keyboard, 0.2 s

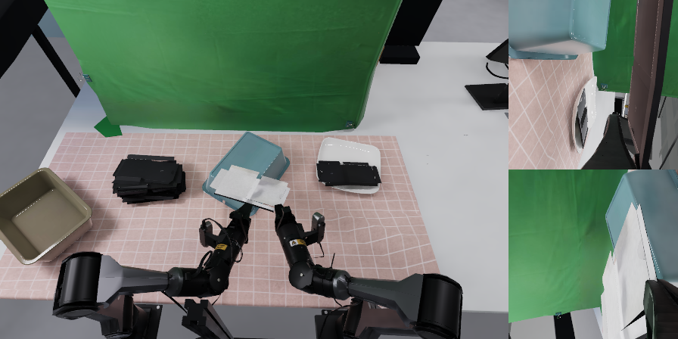R 73 740 369, -21 29 93, 8 96 -28, 0. L -20 740 351, 36 28 89, 8 -96 27, 51. Camera 941, 0 83 56, 100 0 0

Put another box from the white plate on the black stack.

R> x1 L> d8 f3 w21 i2 l1 x1
